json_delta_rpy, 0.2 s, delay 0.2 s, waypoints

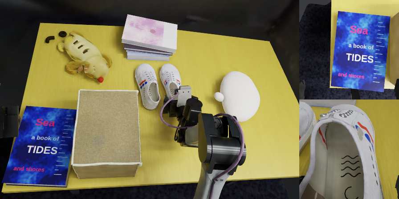R 509 -264 39, 93 3 -37, 5 -100 6, 89. L 271 278 306, 47 1 -88, 3 -100 1, 90. Camera 1 2 853, 51 -15 -84, -8 -99 14

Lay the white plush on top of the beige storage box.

{"right": {"position": {"x": -34.4, "y": -8.1, "z": 57.4}, "rotation": {"roll": 0.5, "pitch": 4.1, "yaw": -1.1}, "grip": 1.00}, "left": {"position": {"x": -0.1, "y": 0.0, "z": 0.0}}}
